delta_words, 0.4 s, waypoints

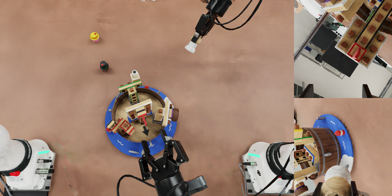R 201 597 458, -47 67 -57, 51 74 45, 42. L 16 511 54, -31 22 93, -74 56 -38, 69. Camera 849, 0 95 32, 100 0 0

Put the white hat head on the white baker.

R left 47 up 88 near 81 tipnear 17 ccw 16 tipleft 27 close 40 L right 8 up 57 away 45 tipaway 6 cw 19 tipright 20 open 1
